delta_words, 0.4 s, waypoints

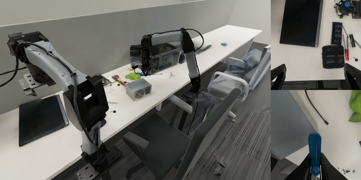R 74 520 862, 4 100 5, -3 -5 100, 16. L -371 349 464, -29 89 35, 75 -1 66, 98. Camera 647, 0 61 79, 100 0 0

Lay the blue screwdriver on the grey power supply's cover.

R left 41 down 2 near 54 tipnear 3 cw 4 tipleft 2 close 16 L right 0
